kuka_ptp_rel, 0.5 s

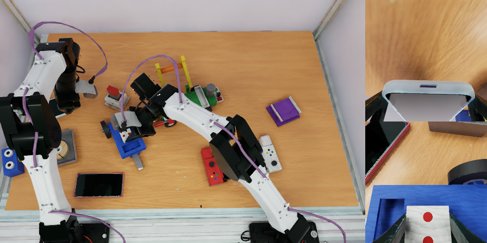R joints 45 144 121 -45 -45 -61, 303 173 57, -32 68 -66, 90 43 1, 36. L joints 3 135 115 -77 -21 70, 426 393 54, -14 34 -93, -93 -37 0, 75. Camera 0 -3 863, 40 -1 -92, -1 -100 1

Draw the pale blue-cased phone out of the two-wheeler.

R: PTP_REL {A1 0.07, A2 0.10, A3 0.41, A4 -0.54, A5 0.22, A6 -0.61}
R: GRIP(24.8)
L: PTP_REL {A1 0.25, A2 5.90, A3 5.65, A4 -0.70, A5 0.08, A6 -1.80}
L: GRIP(64.1)
